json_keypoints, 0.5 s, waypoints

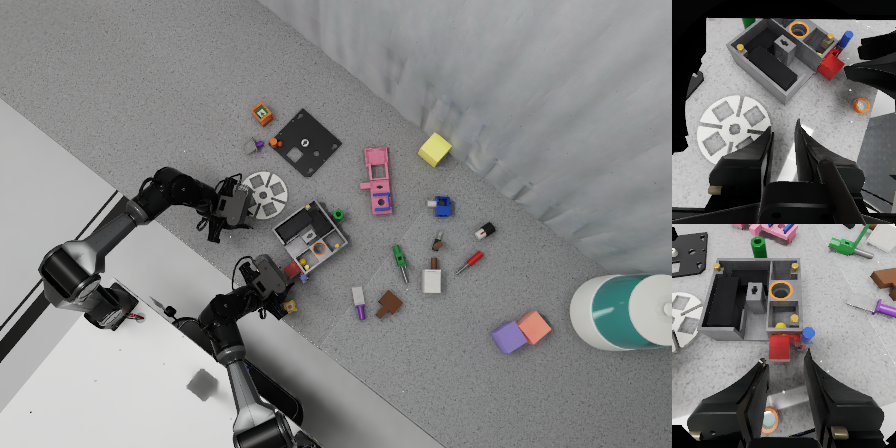R 297 -13 57, 63 -17 -75, -24 -97 2, 36. L 349 139 79, 22 -53 -82, -92 -39 1, 22. Camera 274 -165 1503, 13 9 -99, 61 -79 1
{"right": {"points": [221.5, 7.8, 147.4, 304.2, 14.1, 56.2, 290.8, -40.0, 57.4]}, "left": {"points": [323.2, 202.2, 177.8, 330.0, 130.2, 79.6, 368.9, 146.8, 79.3]}}

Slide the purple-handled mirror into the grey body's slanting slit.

{"right": {"points": [265.2, -118.6, 198.1, 300.7, -100.4, 81.7, 317.6, -151.3, 91.7]}, "left": {"points": [288.9, 133.5, 175.4, 297.5, 62.2, 77.0, 335.9, 79.6, 76.8]}}
